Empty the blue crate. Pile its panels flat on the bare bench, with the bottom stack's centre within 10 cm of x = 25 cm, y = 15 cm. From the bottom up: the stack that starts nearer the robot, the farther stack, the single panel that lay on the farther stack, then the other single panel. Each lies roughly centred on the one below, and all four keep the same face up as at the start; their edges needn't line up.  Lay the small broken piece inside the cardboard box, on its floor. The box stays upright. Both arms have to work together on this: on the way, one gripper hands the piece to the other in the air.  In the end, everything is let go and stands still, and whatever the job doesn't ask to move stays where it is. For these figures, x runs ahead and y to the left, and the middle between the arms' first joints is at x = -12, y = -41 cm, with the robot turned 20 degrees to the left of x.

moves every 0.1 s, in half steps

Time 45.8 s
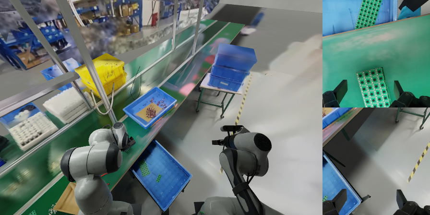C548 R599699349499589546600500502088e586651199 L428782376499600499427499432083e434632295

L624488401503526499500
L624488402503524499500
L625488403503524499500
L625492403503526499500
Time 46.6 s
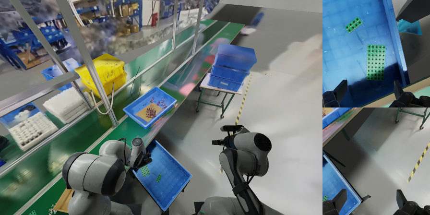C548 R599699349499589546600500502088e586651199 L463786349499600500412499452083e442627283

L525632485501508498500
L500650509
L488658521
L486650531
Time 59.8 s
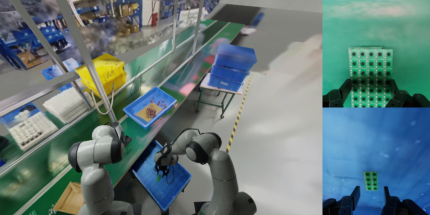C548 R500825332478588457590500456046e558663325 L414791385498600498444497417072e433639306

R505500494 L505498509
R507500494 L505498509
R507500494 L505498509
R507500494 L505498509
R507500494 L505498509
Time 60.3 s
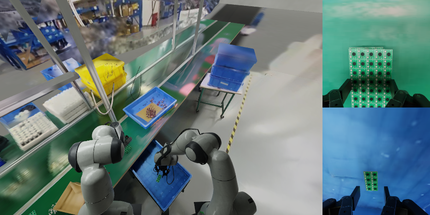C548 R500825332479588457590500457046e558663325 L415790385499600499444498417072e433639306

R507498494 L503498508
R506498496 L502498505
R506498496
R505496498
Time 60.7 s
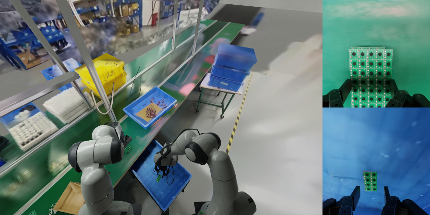C548 R500825331480588457591500458046e558663324 L415790386500600499445500417072e432640306

R503496497
R503496497
R500512500500502500493 L500502500
R497528503500502500493 L500506500
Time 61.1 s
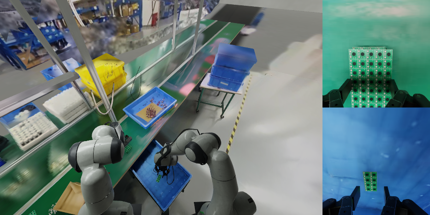C548 R500825331480588457591500458046e558663324 L415790386500600500445500417072e432640306

R494538504500502500493 L500506500500500500515
R491548505 L500506500500500500515
R489544504 L500484500500500500515
R492538503 L498468499500500500509
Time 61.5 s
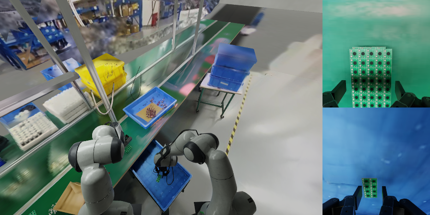C548 R500830332480588457590500457039e556667326 L415790386500600500445500417087e432640306

R492528503 L498456499
R494518504 L499450493
R496510505 L500448487
R496508505 L499450482
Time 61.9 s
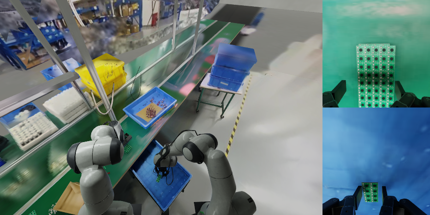C548 R500832332480588457590500457039e556669327 L415787388501600502445502417087e432639305

R497506503 L498456481
R497506501 L497460479
R497506501 L497462479
R497506501 L497464477495500502500
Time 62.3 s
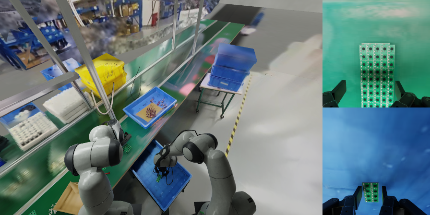C548 R500832332480588457590500457039e556669327 L415783389502600502445502417087e432637302

R497506501 L497468477494500504500
R497506501 L497474477494502504500
R499506502 L497478477496502505500
R499506502 L495482478496502505500
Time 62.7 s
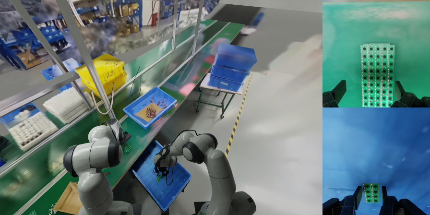C548 R499832332480588457590500457039e556670327 L416781389502600502445503417087e432636301

R499504502 L495484478496502505500
L496484476496502505500
L496484476496502505500
L496484476496502505500
L496484476496502505500
L496484476496502505500
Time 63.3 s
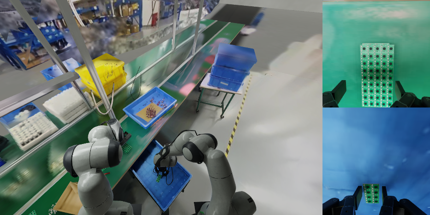C548 R499832332480588457590500457039e556670327 L415781388502600501444502417087e432636301

L497484479496500505500
L499486482
L503492488
L503498493
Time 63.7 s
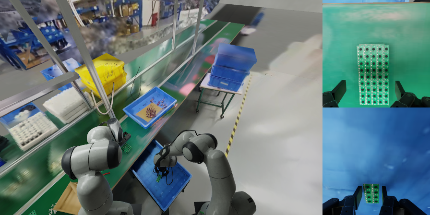C548 R499832332480588457590500457039e556670327 L415779387500600500444501417087e432635299

L502502495
L501502494
L500502496
hold
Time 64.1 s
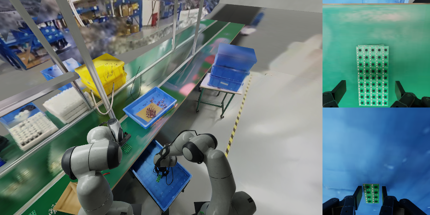C548 R499832332480588457590500457039e556670327 L415779386500600500444500417087e433634299

hold
hold
R500502500500500500473
R500502500500500500473
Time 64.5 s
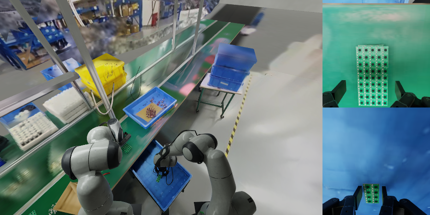C548 R499832332480588457590500457033e556670327 L415779386500600500444500417087e433634299

R500502500500500500473
R501504498501500498485
R501504498501500498485
R501504498501500498485
R501504498
R501504498
R501504498
R501504498
R501504498
R501504498
R501504498
R501504498
R501504498
R501504498
R501504498
R501504498
R501504498
R501504498
R501504498
R501504498
R501504498
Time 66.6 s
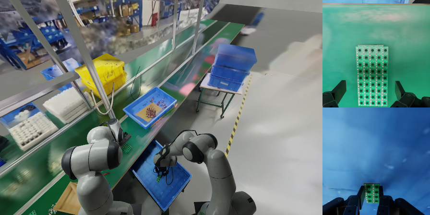C548 R499832332480588457590500457028e556670327 L415779386500600500445500417087e433634299

R501484498 L502480477500482496467
R501464498 L502460452499464488467
R502432496501504498490 L503436427499446484467
R504402495501508498490 L508418411501436478483
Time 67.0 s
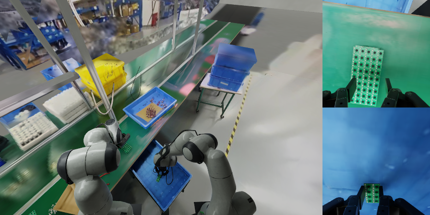C548 R499832333479588458590500457028e556670327 L414776382501600499456499410055e432632295

R509358489498516499490 L511410404503428475500
R517324477496524498490 L515408399503426473500
R523302469496528498490 L517410400503426473500
R532294464497530497490 L515410404503426473500
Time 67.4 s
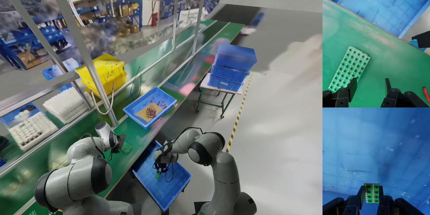C548 R498816335475588460587502451028e560657321 L414764368510599500491501400053e430625275

R520298465497532497490 L515412408503424473500
R505306469498534495490 L514412412505424474500
R473328483498534495490 L524432428506430476500
R443348494497536497490 L535450443506438476500
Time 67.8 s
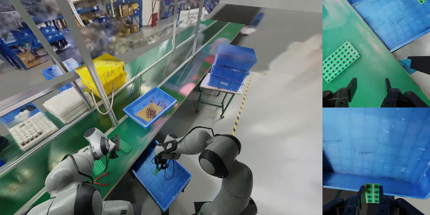C548 R495788336470588464579501438028e566639304 L415753352520598506531500405053e430624251

R412380506497536497490 L547486473506458483500
R390406516496534498490 L553514500505476489500
R370424524496532500490 L539516516505488494500
R360434533495530502490 L523512526506492496500
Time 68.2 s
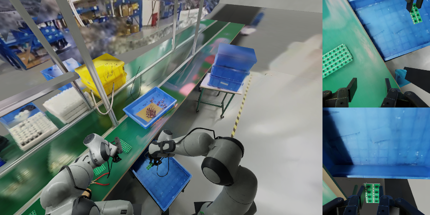C548 R480775341466589470568502427028e565636298 L422754347524597509542498409053e431625243

R355442537493530501490 L509504528505494498500
R357448545494528499490 L502500529505494498500
R357454549494528499490 L502498529505494498500
R356454551495528498490 L502498529505494498500
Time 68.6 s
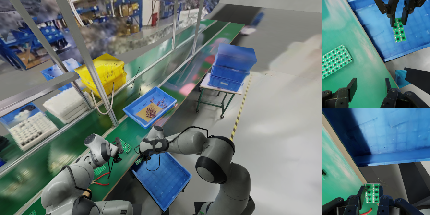C548 R462768347462589474559502419028e560639301 L422754347524597510542498409053e431625243

R357452549495526498490 L503498528503494497500
R358450545496526498490 L503498528503494497500
R380454536494522499490 L503498528503494497500
R400460527494518499490 L503498528503494497500
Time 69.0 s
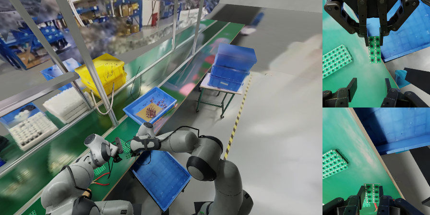C548 R442763355459589479549502413028e552646304 L422754347524597510542498409053e431625243

R439470514494512499490 L503498528505494498500
R465476504495508498490 L501500527
R485480495495504498490 L500500524
R493478490495504498490 L499502522
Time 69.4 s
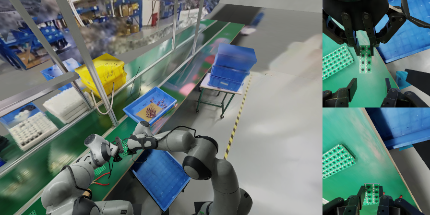C548 R435762359457588480545502411028e548650306 L423754348525596511543499410053e431625243

R495476487 L500502520
R494476484 L500502520
R494476484 L500502520
R494476484 L500502520
R494476484 L500502520
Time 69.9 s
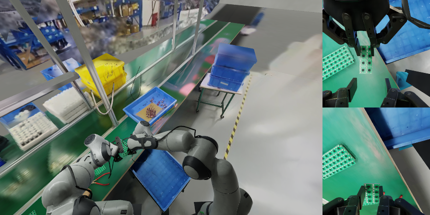C548 R435762359457588480545501410028e548650306 L423754349525596512544500410053e431625243

R493478486 L499502517
R499482488 L497500512
R503486493 L496498509
R507492494 L495496506
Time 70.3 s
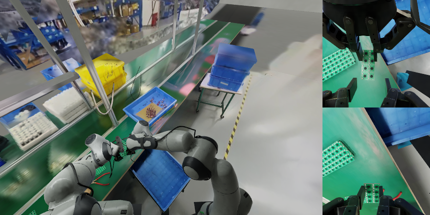C548 R433760357457588479544500410028e548650306 L423754350525596512545500411053e431624245

R508492497 L495496506
R508492497 L496496505
R508492497 L497496503
R506492496 L497496501
R506492496 L497496501
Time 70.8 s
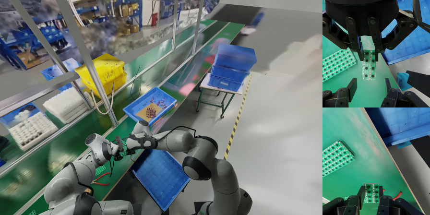C548 R434760358457588479544499410028e548650306 L423754351525596512545500411053e431624245

R506494496 L497496501
R506494496 L497498501
R506496496 L497498501
R506496496
R506496496
R506496496
R506496496
R506498496
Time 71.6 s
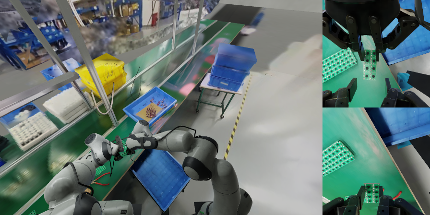C548 R434759357457588479544499410028e548649306 L423754351525596513545500411053e431624245

R506500496
R506502496
R506502496
R504502495
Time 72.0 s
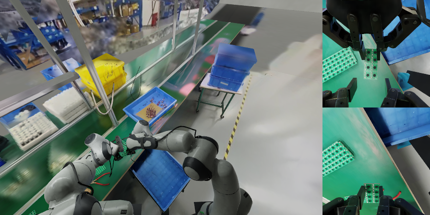C548 R434759357458588479544499410028e548649305 L422754351525596513545500410053e431624246

hold
hold
hold
hold
L506510501498502499494
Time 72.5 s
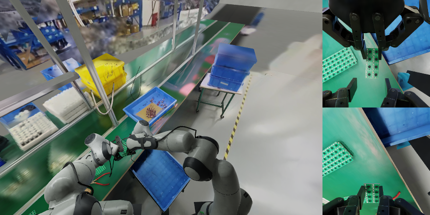C548 R435759357458588478544499410028e548649305 L422754351525596513545500410053e431624246

L508518501498502499494
L510524502498502499494
L511526505
L509524509
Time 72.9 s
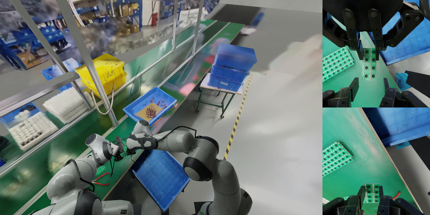C548 R435759357458588478544499410028e548649305 L423757350526596511544498410048e431624248

L509524513
L509518513
L509518513
L509518513
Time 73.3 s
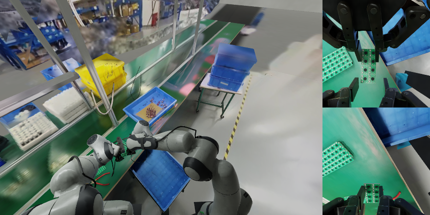C548 R434759357458588479544499410028e548649305 L424759351526596510544498410048e431624251

L508514510
L505510509
L505506509
L503502508
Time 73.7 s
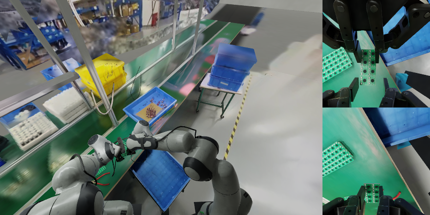C548 R434759357458588479544499410028e548649305 L425761351526596510544498410048e430623253

L503502508
L503502508
L503502508
L503502508
L503502508
L504502506
L504502502
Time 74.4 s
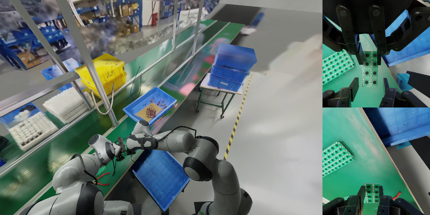C548 R434759357458588479544499410028e548649305 L425761352525596511543499410048e430623253

hold
hold
hold
hold
hold
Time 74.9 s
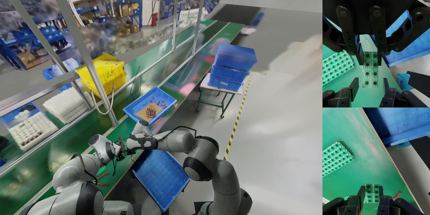C548 R434759357458588479544499410028e548649305 L425761352525596512543500410048e430623254

hold
hold
hold
L501500498500500500464
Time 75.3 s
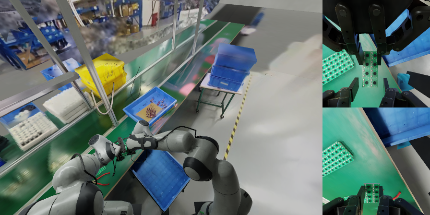C548 R434759357458588479544499410028e548649305 L425761352525596512543499410047e430623254

L501500498500500500464
L500498500500500500465
L501498498500500500480
L502500496500500500483
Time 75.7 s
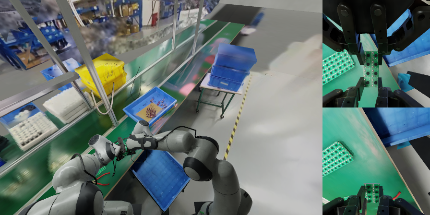C548 R434759357458588479544499410028e548649305 L425761352525596512544500410028e430623254

L502500496500500500483
L502500496500500500483
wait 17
R498498504502500501529
R498498504502500501529
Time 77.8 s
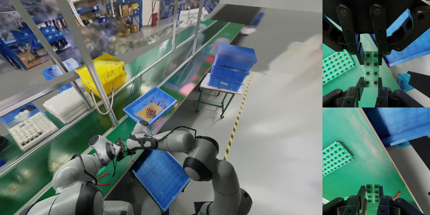C548 R434759357458588479544500410033e548649305 L425761352525596512544500410028e430623253

R498498504502500501529
R503500499500498500518 L501496503
R504502495499496497505 L499492508
R502502495 L497490512
